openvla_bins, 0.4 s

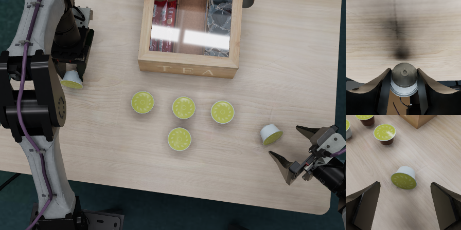R 251 60 881, -65 -63 43, 74 -66 14, 80. L -238 -97 956, 0 46 89, 99 10 -6, 40. Camera 950, 0 -20 -98

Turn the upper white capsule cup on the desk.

128 128 128 128 128 128 236 129 126 136 127 125 130 27
